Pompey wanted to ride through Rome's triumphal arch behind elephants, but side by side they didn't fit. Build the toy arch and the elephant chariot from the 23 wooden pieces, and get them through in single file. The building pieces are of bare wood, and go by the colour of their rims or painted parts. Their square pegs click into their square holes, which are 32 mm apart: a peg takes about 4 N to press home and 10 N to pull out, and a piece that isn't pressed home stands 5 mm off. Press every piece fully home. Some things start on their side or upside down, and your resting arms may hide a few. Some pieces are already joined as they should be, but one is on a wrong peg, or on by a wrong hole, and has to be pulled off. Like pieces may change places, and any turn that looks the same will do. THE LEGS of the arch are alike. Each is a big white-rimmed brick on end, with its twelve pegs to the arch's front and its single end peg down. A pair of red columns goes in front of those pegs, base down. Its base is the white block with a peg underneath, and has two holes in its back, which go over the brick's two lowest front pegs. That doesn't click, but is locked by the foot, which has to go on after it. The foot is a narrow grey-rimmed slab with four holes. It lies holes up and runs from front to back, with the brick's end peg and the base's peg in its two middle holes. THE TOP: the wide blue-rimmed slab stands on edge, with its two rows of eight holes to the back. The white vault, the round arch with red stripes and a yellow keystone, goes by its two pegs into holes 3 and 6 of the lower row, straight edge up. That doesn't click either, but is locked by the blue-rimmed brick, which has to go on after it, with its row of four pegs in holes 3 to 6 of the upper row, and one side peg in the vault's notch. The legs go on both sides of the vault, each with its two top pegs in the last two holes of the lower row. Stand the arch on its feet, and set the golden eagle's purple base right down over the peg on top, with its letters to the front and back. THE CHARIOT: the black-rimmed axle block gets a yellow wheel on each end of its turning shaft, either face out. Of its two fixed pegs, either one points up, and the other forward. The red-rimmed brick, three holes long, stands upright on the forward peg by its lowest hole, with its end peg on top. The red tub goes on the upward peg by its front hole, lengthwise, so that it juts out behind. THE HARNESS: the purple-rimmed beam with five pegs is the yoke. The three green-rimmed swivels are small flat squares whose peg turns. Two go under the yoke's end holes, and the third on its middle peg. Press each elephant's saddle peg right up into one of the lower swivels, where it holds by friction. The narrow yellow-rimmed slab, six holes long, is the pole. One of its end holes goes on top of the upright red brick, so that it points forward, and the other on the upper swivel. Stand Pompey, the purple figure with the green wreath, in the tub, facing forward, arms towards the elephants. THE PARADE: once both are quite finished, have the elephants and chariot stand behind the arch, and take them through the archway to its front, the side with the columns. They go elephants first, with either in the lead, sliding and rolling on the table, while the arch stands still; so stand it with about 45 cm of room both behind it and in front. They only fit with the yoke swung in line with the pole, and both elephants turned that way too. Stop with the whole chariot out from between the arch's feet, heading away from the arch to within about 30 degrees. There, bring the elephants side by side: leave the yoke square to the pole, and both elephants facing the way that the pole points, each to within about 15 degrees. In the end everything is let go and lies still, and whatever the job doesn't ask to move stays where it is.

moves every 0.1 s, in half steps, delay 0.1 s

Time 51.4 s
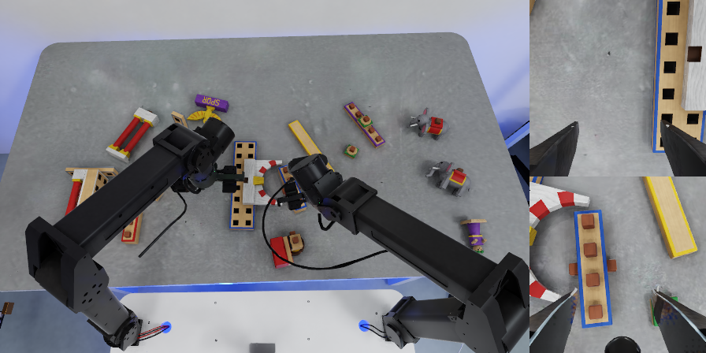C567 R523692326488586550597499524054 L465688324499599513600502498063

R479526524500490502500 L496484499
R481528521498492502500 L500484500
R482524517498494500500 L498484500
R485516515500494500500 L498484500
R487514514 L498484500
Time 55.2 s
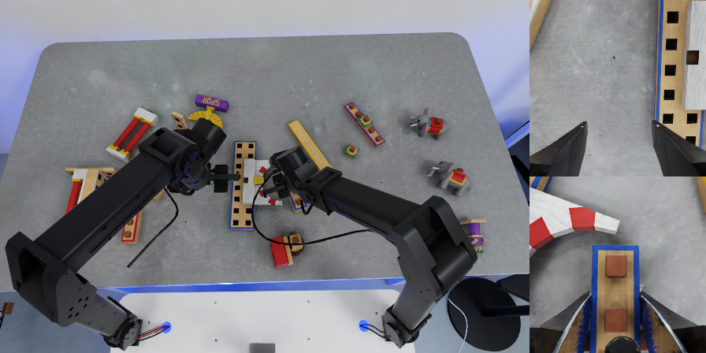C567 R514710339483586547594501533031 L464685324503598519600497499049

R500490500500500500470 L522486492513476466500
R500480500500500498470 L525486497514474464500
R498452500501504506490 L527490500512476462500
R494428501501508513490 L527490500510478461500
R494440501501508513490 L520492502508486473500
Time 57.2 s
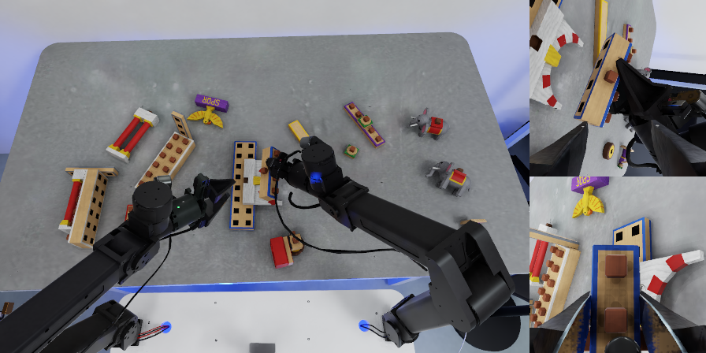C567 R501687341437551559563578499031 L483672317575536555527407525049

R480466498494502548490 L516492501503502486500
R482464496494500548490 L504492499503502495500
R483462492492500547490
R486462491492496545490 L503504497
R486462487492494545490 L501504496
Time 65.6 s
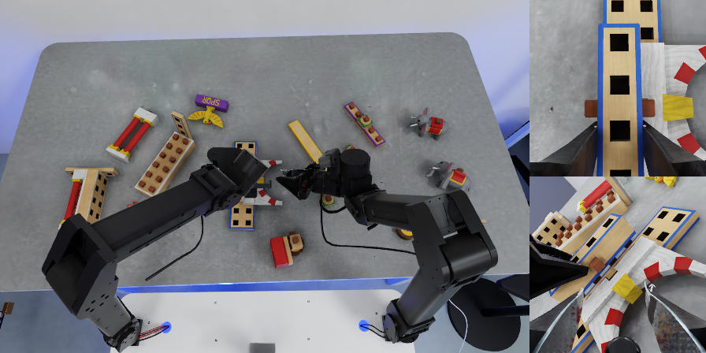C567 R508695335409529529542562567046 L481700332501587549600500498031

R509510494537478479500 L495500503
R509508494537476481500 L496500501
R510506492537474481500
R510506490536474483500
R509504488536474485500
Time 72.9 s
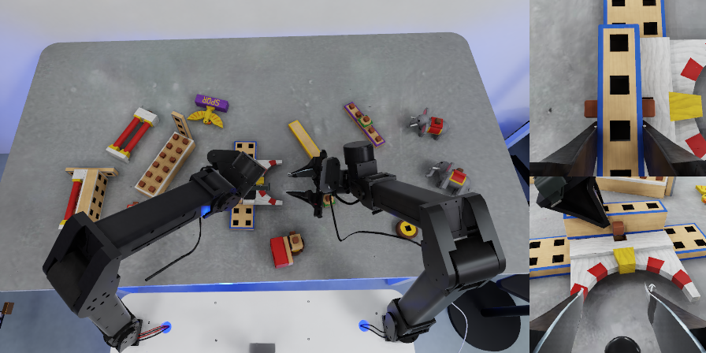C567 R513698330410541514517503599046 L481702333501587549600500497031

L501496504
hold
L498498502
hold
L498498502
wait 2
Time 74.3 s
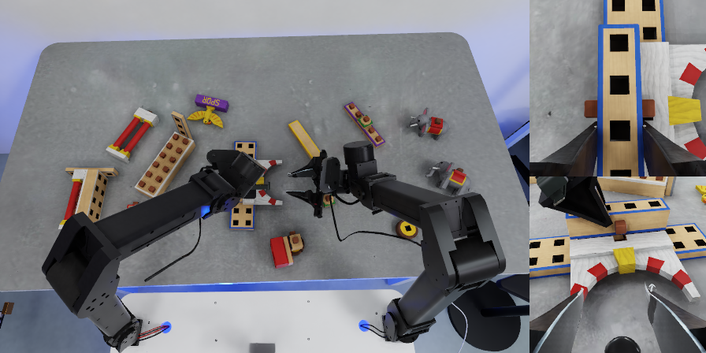C567 R513698330410541514517503599046 L481702333502586551600500497031

L502508502
L500510500
L500510500
L500510498
L498510498
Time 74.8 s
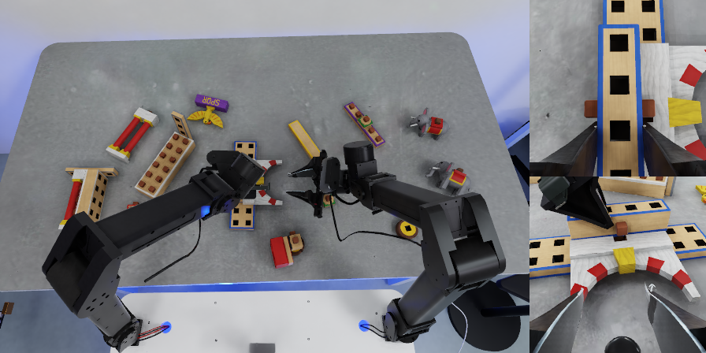C567 R513698330410541514517503599046 L481703334502586552600499498031

L498510498
L499510496
L499510496
L499508496
L499508496
L499508496
L501508496
L501508496
L499506496
L499506496
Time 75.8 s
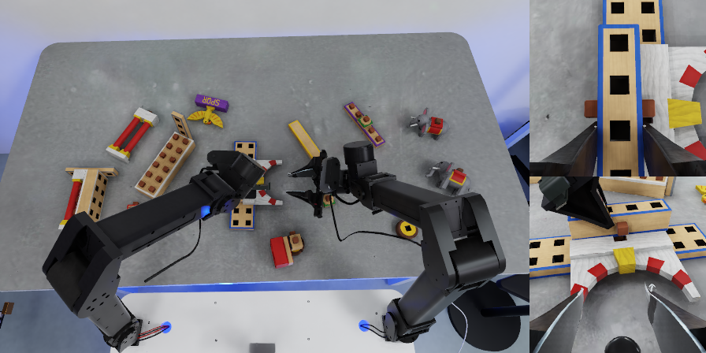C567 R513698330410541514517503599046 L481703334502585552600499497031

L499506496
L499502496
L499496496
L499492496
L499488496
L500488498
L500490500
L502488502
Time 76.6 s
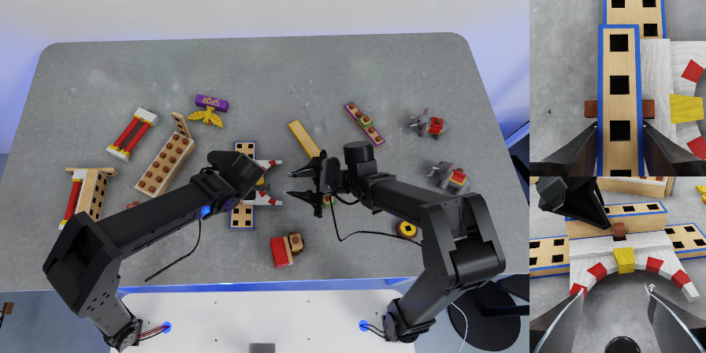C567 R513698330410541514517503599046 L481703333501586550600500497031

L502486502
L502486502
L501486504
L503488505
L503488505
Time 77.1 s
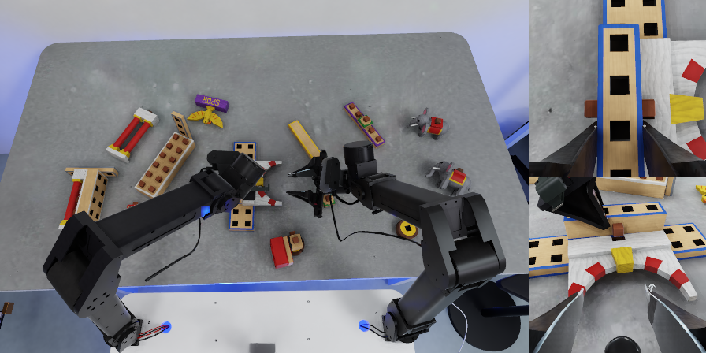C567 R513698330410541514517503599046 L480703333501587549600500497031

L503490505
L503492505
L501494504
L501496504
L502496502
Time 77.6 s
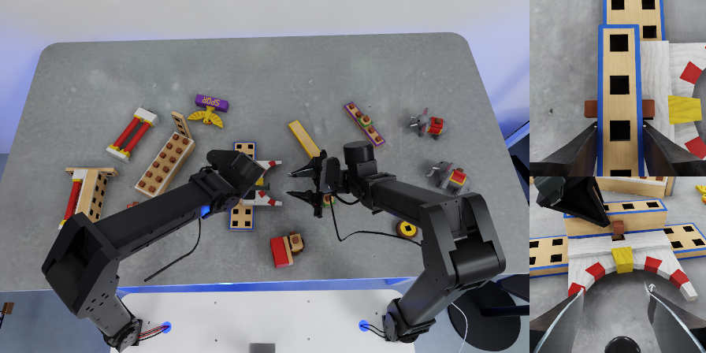C567 R513698330410541514517503599046 L481702333502587550600500497031

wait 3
L500502498
L501504494500500498490
L499506496
L497510495
L497514495
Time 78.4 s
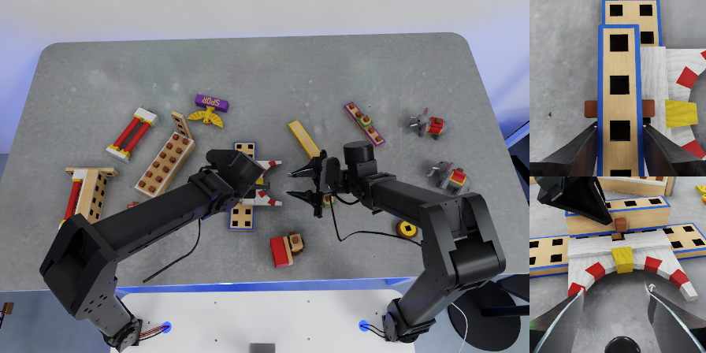C567 R513698330410541514517503599046 L481701333503586552600499497031

L499514496
L499516496
L497518493
L497518493
L497516493
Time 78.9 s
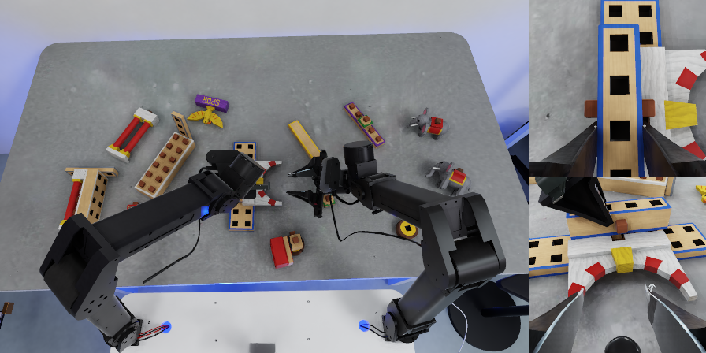C567 R513698330410541514517503599046 L481702334503585552600498497031

L497516493
L495516493
L495516495
L497514495
L497514493
L497512493
L497512493
L497512493
L497512493
L497512493
L497512493
L497512493
L497512493
L497512493
L497508493
L497502493
L497498493
L497494493
L497496493
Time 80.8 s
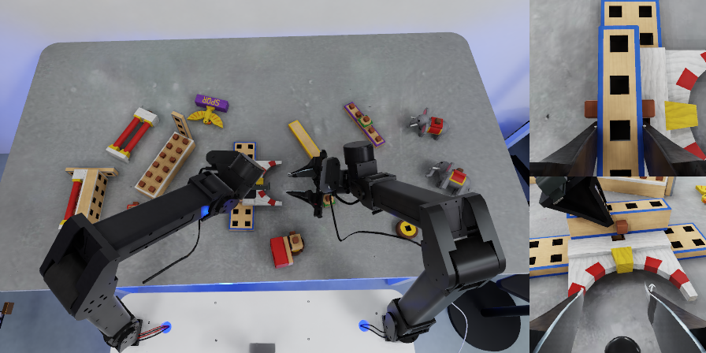C567 R513698330410541514517503599046 L481702334503585552600498497031

L499496494
L504492501
L502492500
L502492500
L502492500
L502492500
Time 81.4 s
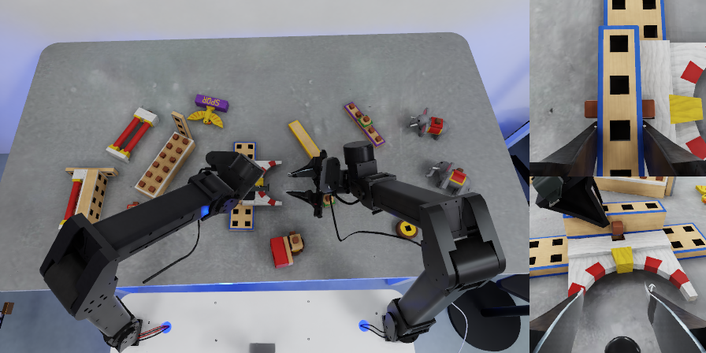C567 R513698330410541514517503599046 L480702333502586551600500497031

L502494502
L502496502
L502496500
L502496500
hold
hold
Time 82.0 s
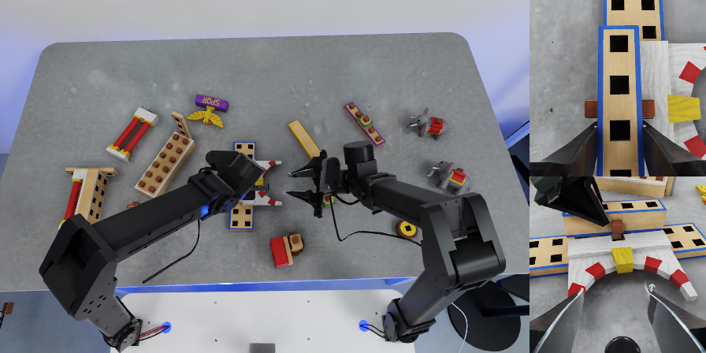C567 R513698330410541514517503599046 L481702332502586550600499497031

hold
L502500502504500499490
L502500502506500499490
hold
L497504497
L494504499
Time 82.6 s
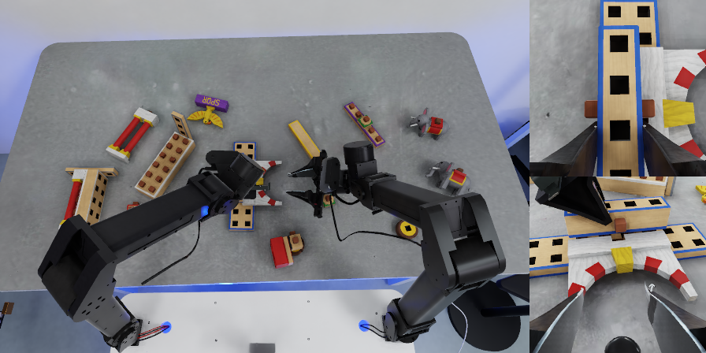C567 R513698330410541514517503599046 L481701333504585553600498497031

L495504497
L496502499
hold
hold
hold
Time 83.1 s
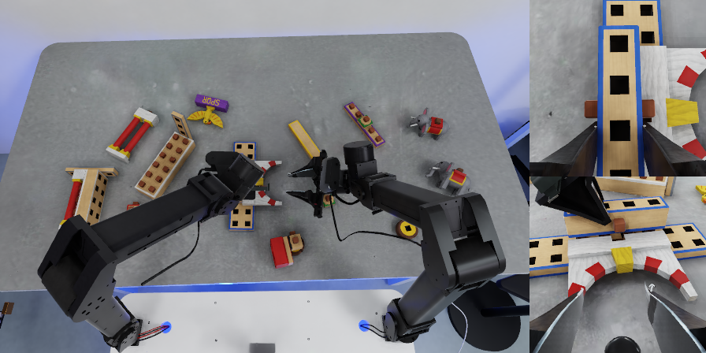C567 R513698330410541514517503599046 L481702333503585553600499497031

L498502498
L498504498
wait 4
L502502498
L503504497
L503506497
L500508498
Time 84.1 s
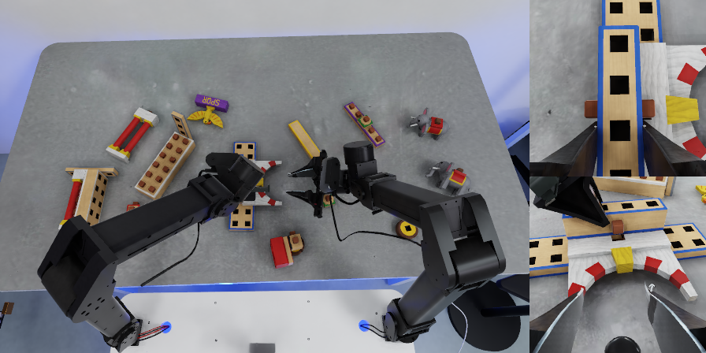C567 R513698330410541514517503599046 L481702332503585553600499497031

L500508500
L502510500
L502512500
L502512498
L500510498
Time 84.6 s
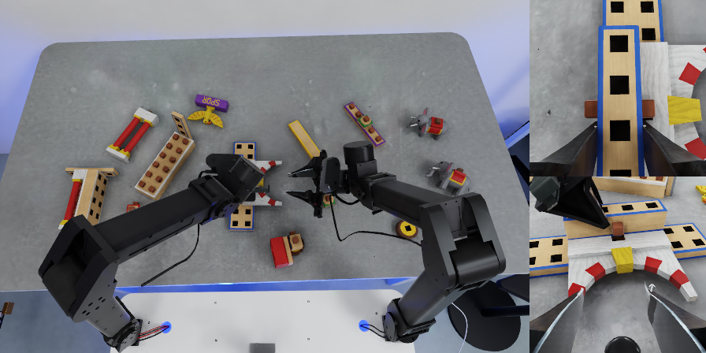C567 R513698330410541514517503599046 L481703333502584554600499497031

L501510496
L503510497
L503510497
L501510496
L503510497
L502510498
L502508498
L503508497
L503508497
L502508498
L502508498
L503508497
L503508497
L503508497
L500506498
L500508498
L503506497
L505506497
L505506497
L505506495
L504508493
L502508492
L499508494
L499508494
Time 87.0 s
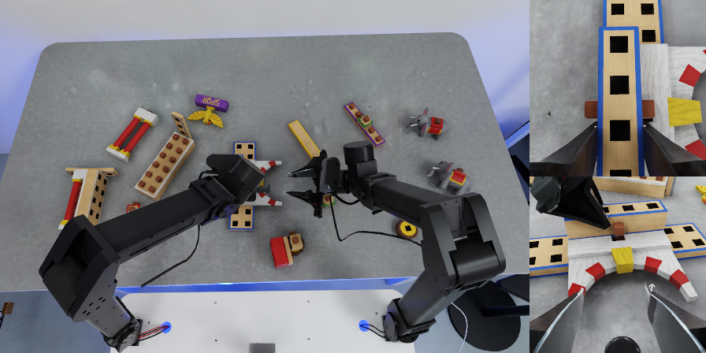C567 R513698330410541514517503599046 L481703333502584555600499497031

L499508496
L498508498
L503508497
L505508497
L505508495
L507508495
L505508495
L503506495
L504506493
L504508493
L503506495
L503506495
L504508493
L504508493
L503508495
L503506495
L504506493
L504508493
L503508495
L503508495
L504506493
L504502493
L503498495
L503494495
L504490493
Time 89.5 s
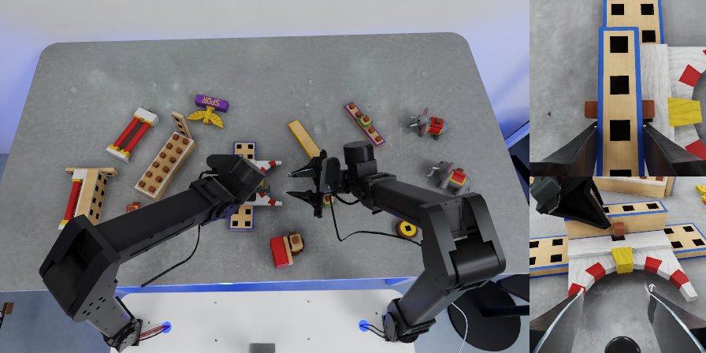C567 R513698330410541514517503599046 L481703333502583555600500498031

L504490493
L500490498
L502490498
L502490498
L502488498
L502490498
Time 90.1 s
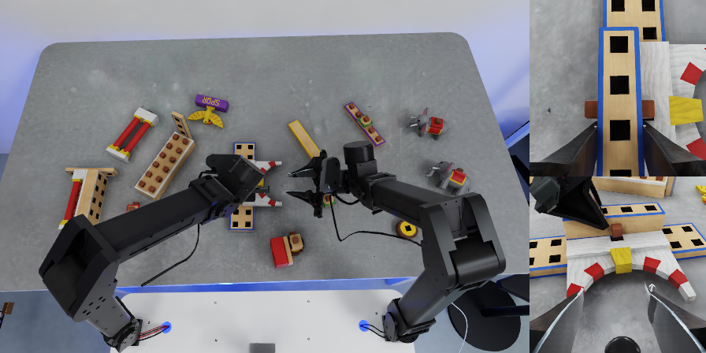C567 R513698330410541514517503599046 L481703332502585553600499498031

L502490500
L502492500
L502494500
L502496502
L502496502
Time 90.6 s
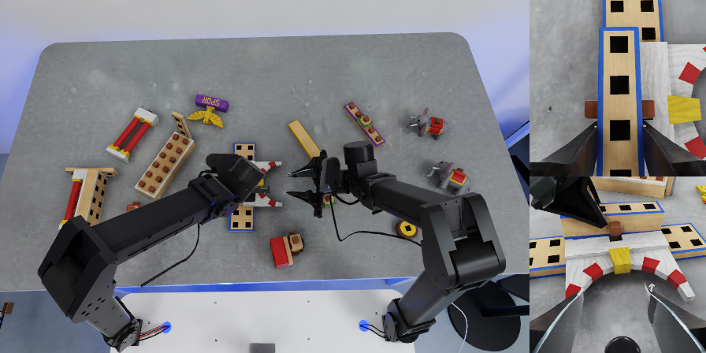C567 R513698330410541514517503599046 L481702332502585552600499497031

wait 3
L500498502504500501490
L498500502508498500490
L498500502508498500490
L496504501
L494504499
L492506498
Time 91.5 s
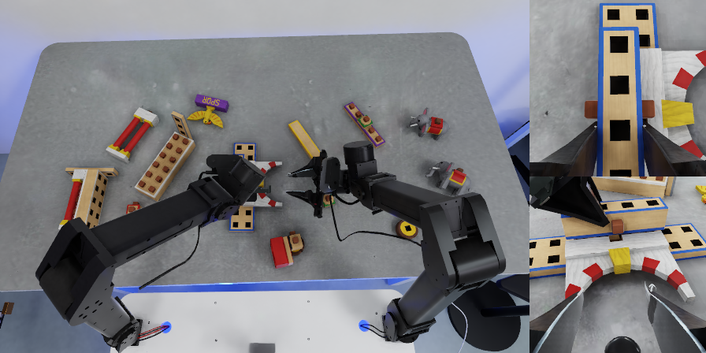C567 R513698330410541514517503599046 L482701332504583556600498497031

L492506498
L494504499
L496504499
L498504500
hold
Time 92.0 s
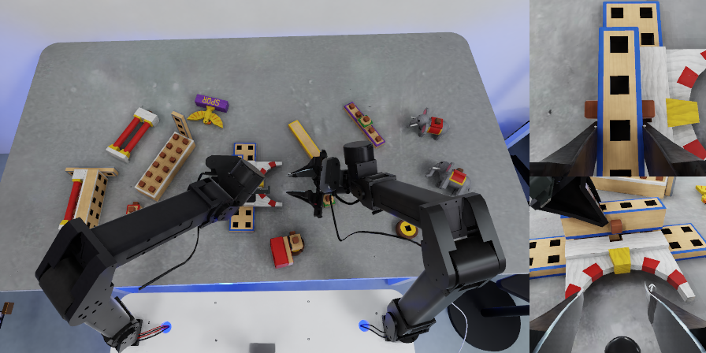C567 R513698330410541514517503599046 L481702332503583556600499497031

hold
L498502500
L497502497
L498504498
L500502500
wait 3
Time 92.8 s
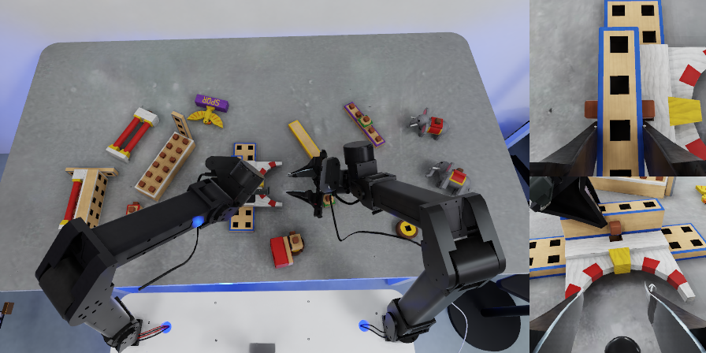C567 R513698330410541514517503599046 L481703332502583556600499498031

hold
L500502500
L502502500
L502504500
L502506500
L502506500
L502508498
L502508498
L502508500
hold
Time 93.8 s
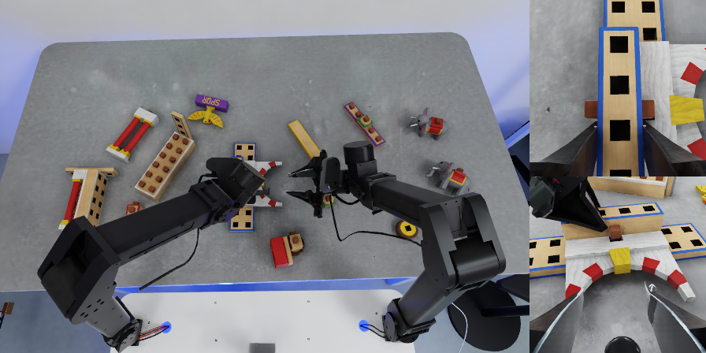C567 R513698330410541514517503599046 L481704332502583556600499498031

hold
hold
hold
R500500500500500500540 L502502500500500500515
R500500500500500500540 L502500500500500500515
R500500500500500500526 L500500500500500500513
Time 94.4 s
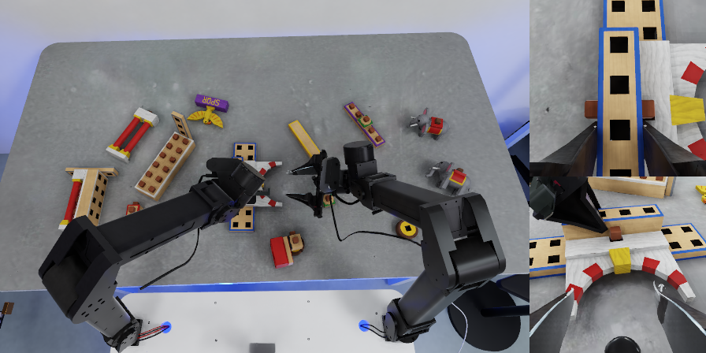C567 R513698330410541514517503599069 L481704332502583556600499498037

R500500500500500500507
hold
hold
hold
hold
hold
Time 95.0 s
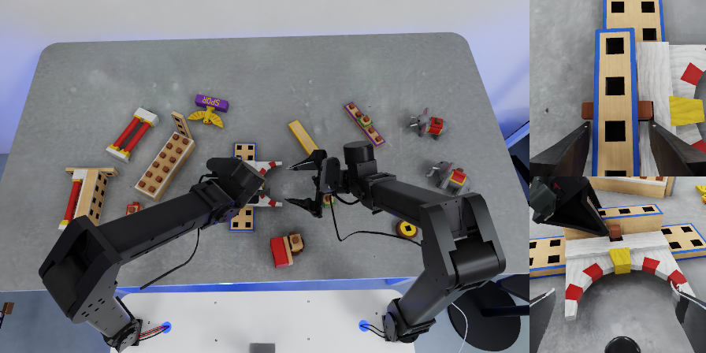C567 R513698330410541514517503599085 L481704332502583556600499498044

R496500501494502499500 L501494494
R491500502486504497500 L500488490
R485500503477508493500 L497462477
R481502502472510488500 L491440467
R483504503472510488500 L489440467
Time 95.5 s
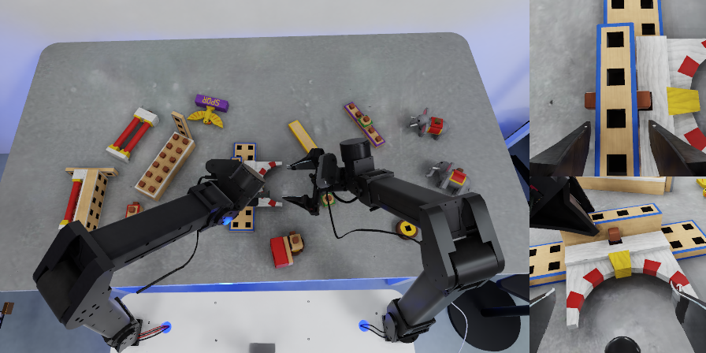C567 R511697331411544513519511598085 L480701329502583555600499497044

R485506501474512488500 L469446481498500502500
R485506501472512488500 L449452491495498503500
R484506501472512488500 L437450497493500503500
R482504500472514486500 L435454496493502503500
R482506498472514486500 L434458494493502503500
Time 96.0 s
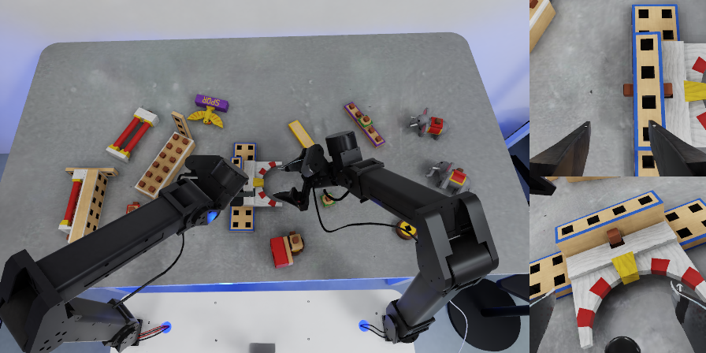C567 R506697331416554509528528592085 L471689325500585553600500499044

R484506501474514486500 L434460494493502505500
R492508500482510490500 L460474496495504503500
R492508500482510488500 L460476494496504501500
R488506499480512488500 L449472489494504499500
R484506499479514485500 L431464487494502501500
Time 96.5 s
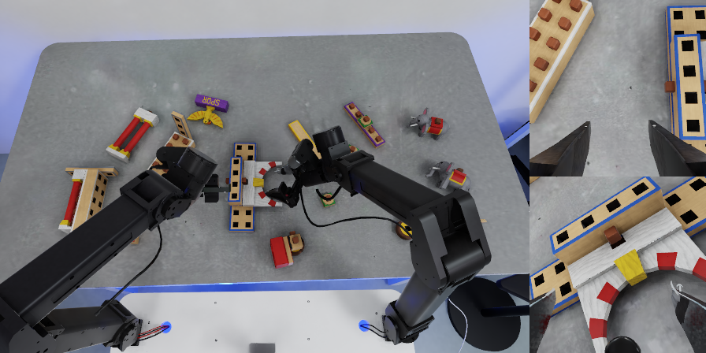C567 R502698331422562506538540583085 L458682324498587549600502499044

R490506498484510488500 L459478491
R492506500484510488500 L462478488496504499500
R488508499483512486500 L451472481496504499500
R484508499479516483500 L433464478496502499500
R491506496486510489500 L461478483496504499500
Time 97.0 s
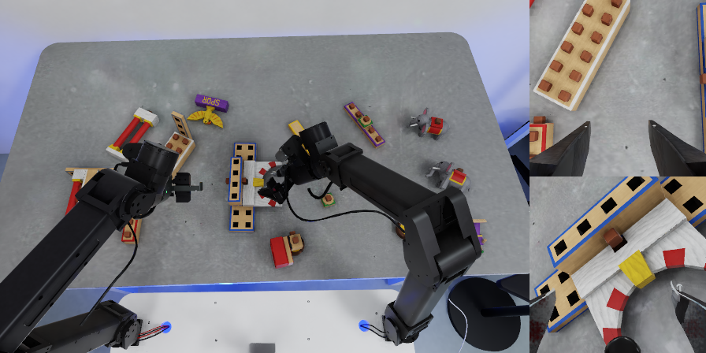C567 R499698330428570503548547574085 L444676321497589546600503500044

R493506496486512487500 L465480480497506497500
R490506498483514484500 L455476472497506497500
R484506497481516482500 L440468465
R488506491479518481500 L441476459497504497500
R490506492482518480500 L442484457497506497500
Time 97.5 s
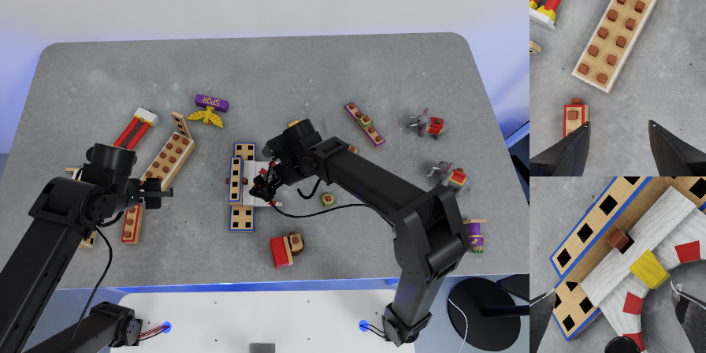C567 R495698329436577500560550563085 L431671315498590543600502500044

R488506491482518478500 L442488455497506495500
R486506489481522473500 L467496471498508498500
R485506485478526471500 L493500486498508498500
R486504481478528467500 L507500497500506498500
R488504479481530465500 L506498499
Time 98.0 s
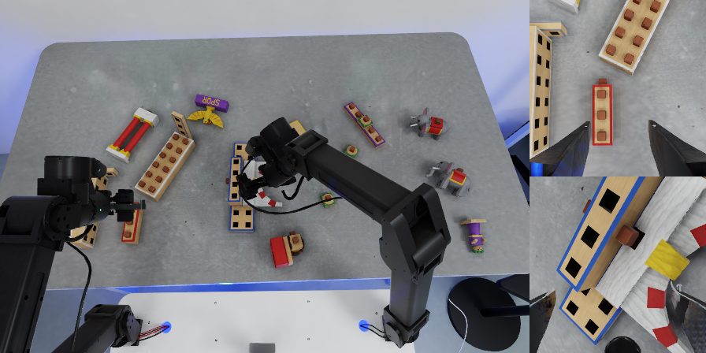C567 R490698326450587496577546545085 L422669309500591541600501499044

R493502476483532464500 L504498499
R493500476485532464500
R495500476489534463500
R495500476494534462500
R497500477498534461500
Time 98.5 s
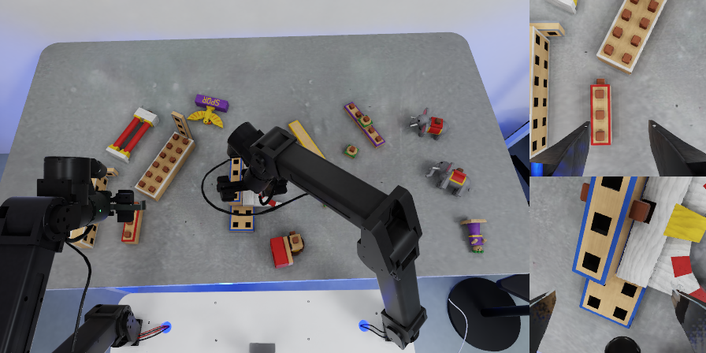C567 R486697320472596495593528522085 L422669308501591542600500498044

R496502479500532461500
R503504488500522473500
R508514493502516480500
R510520500503512484500
R506522501505510487500
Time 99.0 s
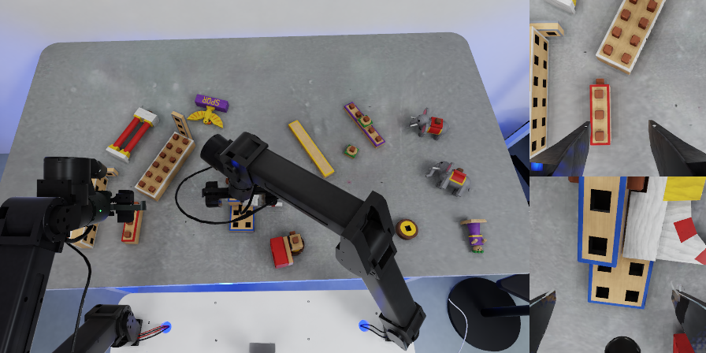C567 R483697316491599497599510505085 L422669308501591542600500498044

R502520498503508488500
R504518501504506489500
R506518501504506489500
R506516501504506489500
R506514501504506491500
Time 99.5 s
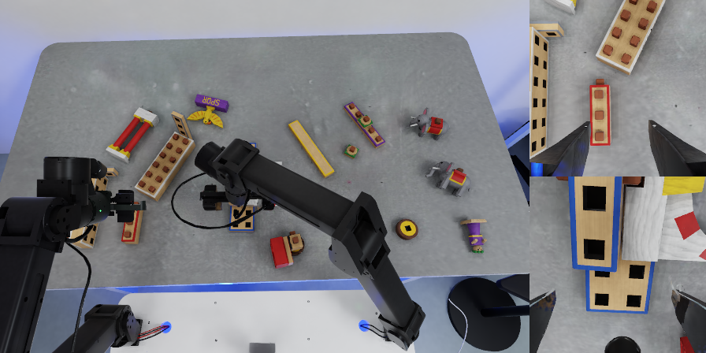C567 R483701315496600498600504501085 L422669308501591542600500498044

R507508504504504493500
R507504506503502495500
R509504506
R507504506
R507504504
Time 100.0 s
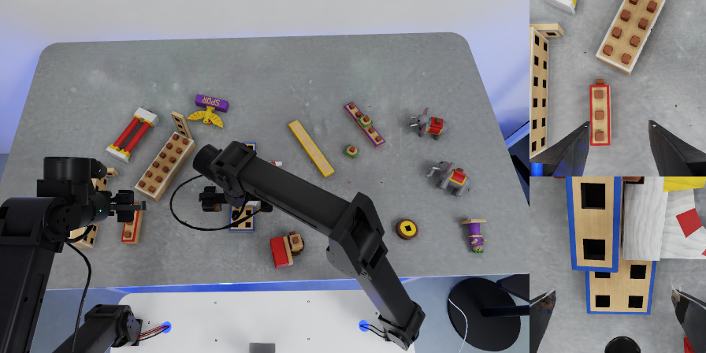C567 R483702315497600499600503499085 L422669308501591542600500498044

R505504503
R504502501
hold
hold
hold
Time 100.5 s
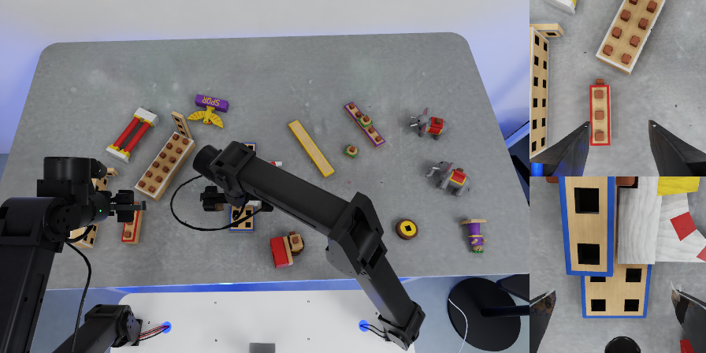C567 R483702315499600500600501499085 L422669308501591542600500498044

R500510500
R500518502
R498530502
R497534503
R497532503
R497522503
R498518502
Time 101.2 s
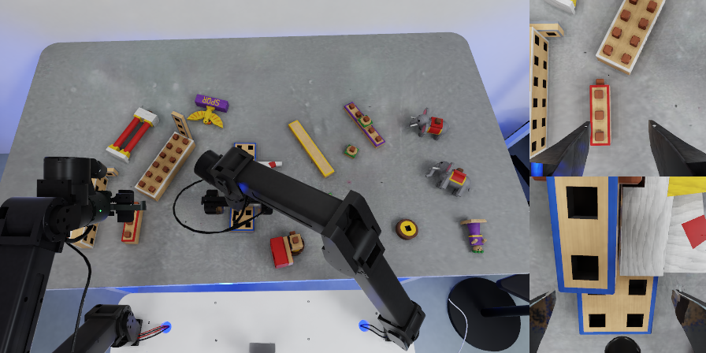C567 R483708315500600500600500499085 L422669308501591542600500498044

R500518502
R500520500
R500518500
R500518502
R500516502
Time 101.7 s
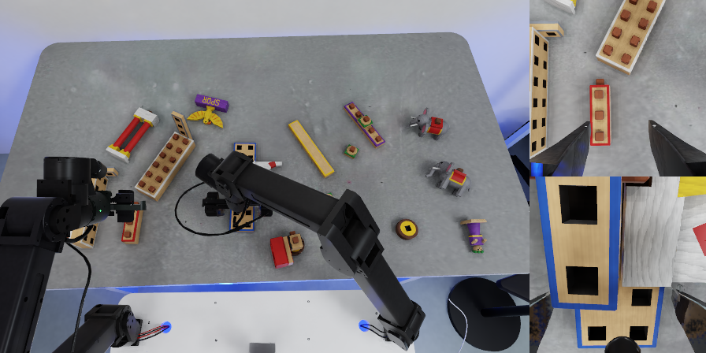C567 R483712315499600500600501499085 L422669308501591542600500498044

R500512500
R500506500
hold
hold
R502502500500500500460 L509502508502498492523
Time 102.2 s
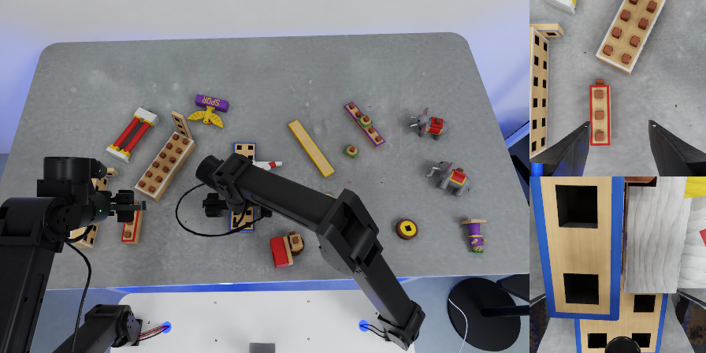C567 R483713315499600500600501499085 L422669308501591542600500498044

R502502500500500500460 L515504515503496486523
R500502500500500500460 L532508531506494473513
R498500502500500500460 L542508542508490463500
R498490502500500500460 L552506546509490457500
R498480500500500500460 L554502546510490455500
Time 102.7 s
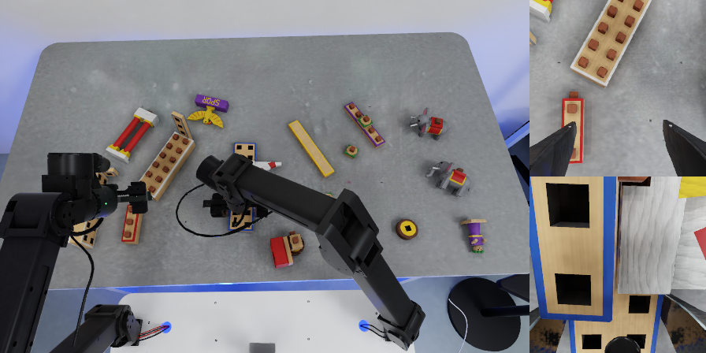C567 R483713315500600500600500499063 L429671314515588545599483500067

R498452502499496504490 L550500543508492455500
R497426503500492508490 L549496541506492454500
R497434505502492509490 L533496527504494470500
R494434509503484517490 L533494526503496468500
R490434508499474524490 L539494529502496462500
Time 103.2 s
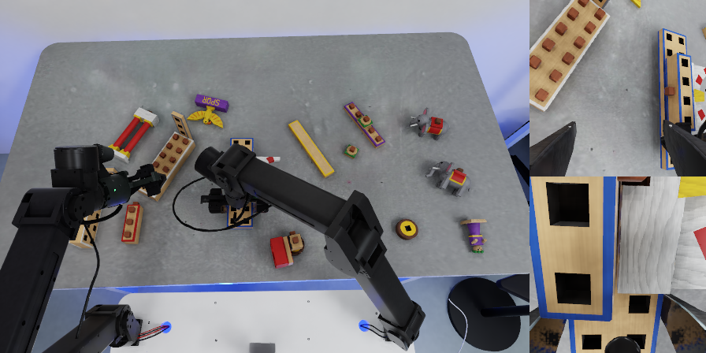C567 R483704315497600498600503502063 L439671322538578550589454504067

R487426512502468531490 L549492529499500455500
R485422513505466534490 L547488528500500453500
R483424513509464535490 L546486524498502453500
R484428509509462535490 L545486520497502454500
R484430509511464533490 L542484515495506456500
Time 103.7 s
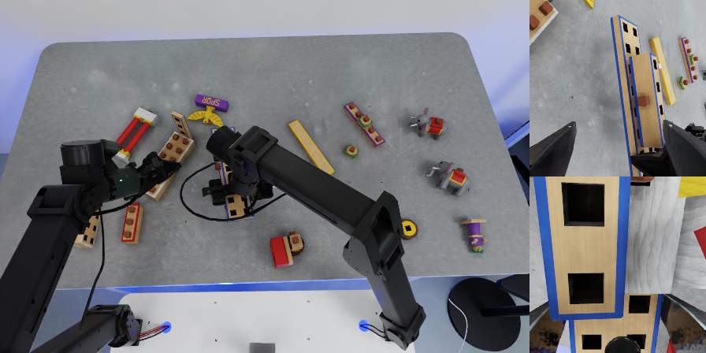C567 R481691317477597494594524524063 L449670327562561550568427505067

R486436507512470531490 L535484509496506462500
R487444505511476527490 L529488506496506471500
R487460503508484520490 L525492507496504479500
R489476504506492511490 L525496507496504483500
R489484502504496509490 L521498507497504487500
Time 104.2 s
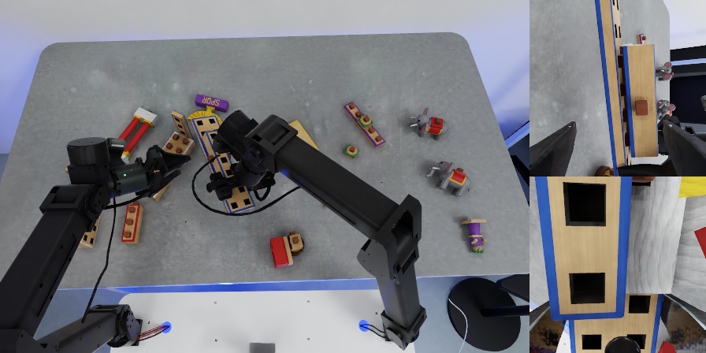C567 R481682318464593493584536541063 L456668329576546546549413506067

R489484502502496509490 L519500506498504489500
R489484504502496509490 L517500506498504489500
R489482504504496509490 L518500504498504489500
R491484504503498507490 L518500504498502489500
R493488503 L511500504499502494500
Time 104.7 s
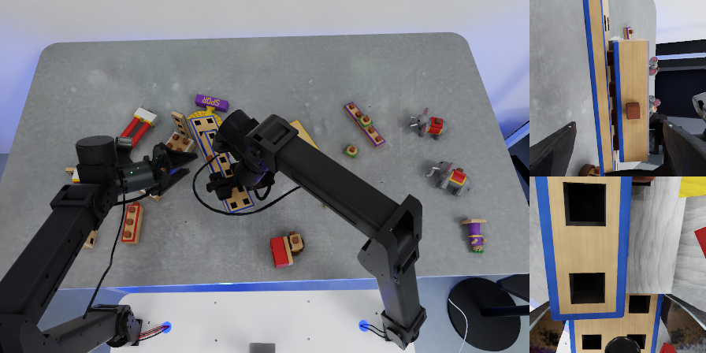C567 R480682318462592493583537542063 L460668330581540543541409506067

R496492501 L505500503
hold
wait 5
L515500507498500500500
L526502512496500501500
L520500512
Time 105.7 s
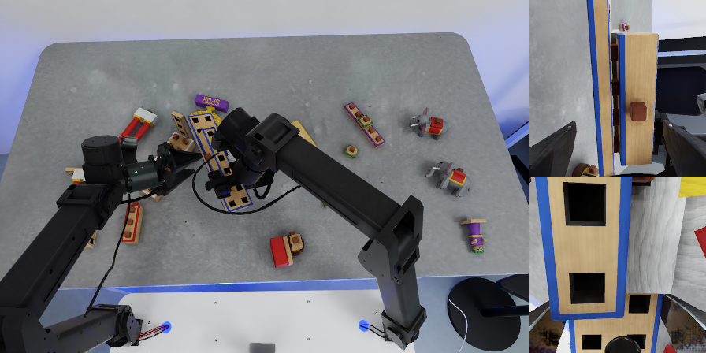C567 R479680318461592493582538542063 L463669331583539540539408507067

L515502515
L516504514
L515506515
L508502512
L506504511
